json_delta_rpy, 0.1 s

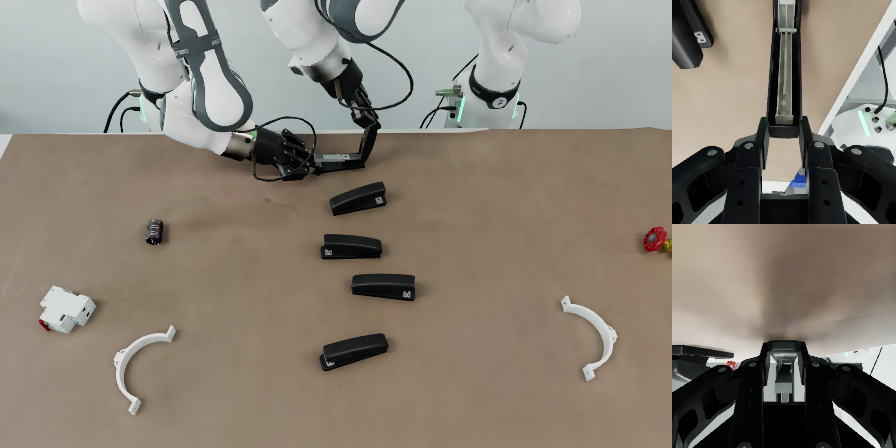R 255 -41 15, -6 84 -54, -100 -8 0, 29. L 244 78 137, -3 52 -85, -100 -10 -3, 27. Camera 1038 -34 891, -58 3 -81, 3 100 2

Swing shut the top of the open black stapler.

{"right": {"position": {"x": 1.0, "y": -1.3, "z": -0.2}, "rotation": {"roll": -0.1, "pitch": -0.1, "yaw": -0.2}, "grip": 0.00}, "left": {"position": {"x": 1.0, "y": -12.3, "z": -2.3}, "rotation": {"roll": -3.1, "pitch": -0.2, "yaw": 0.1}, "grip": 0.00}}
